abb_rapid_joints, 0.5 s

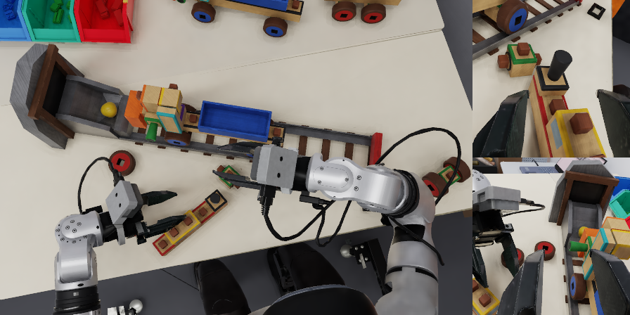R joints -64 -36 14 -31 68 66 4, 271 58 248, 36 90 -24, 93 -33 17, 30. L joints -15 64 -2 2 -48 25 -79, 239 153 103, 16 -93 -34, -91 -27 31, 43. Camera 138 62 822, 23 -4 -97, -17 -98 0
T_ROB_R: MoveAbsJ [-64.4,-36.0,14.0,-30.8,68.1,65.7,4.3], vmax, fine, tool0;
T_ROB_R: g_MoveTo 29.5;
T_ROB_L: MoveAbsJ [-15.2,64.5,-1.7,1.5,-47.9,25.4,-79.1], vmax, fine, tool0;
T_ROB_L: g_MoveTo 42.9;

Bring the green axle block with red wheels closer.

T_ROB_R: MoveAbsJ [-55.9,-32.7,-0.6,-34.0,81.0,69.9,-22.4], vmax, fine, tool0;
T_ROB_R: g_MoveTo 29.8;
T_ROB_L: g_MoveTo 43.4;
